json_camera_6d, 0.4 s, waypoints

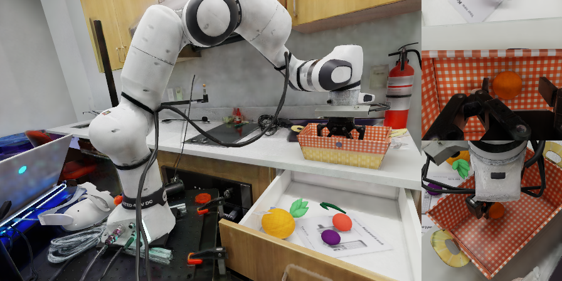R 452 41 732, 10 95 28, -77 -11 62, 69. Camera 527, -12 -95 -28
{"arm": {"position": [0.452, 0.041, 0.732], "rotation": [-0.626, 0.280, -0.728, -0.774, -0.106, 0.624], "gripper": 0.069}}

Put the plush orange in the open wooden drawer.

{"arm": {"position": [0.461, 0.051, 0.734], "rotation": [-0.631, 0.293, -0.718, -0.767, -0.096, 0.634], "gripper": 0.028}}
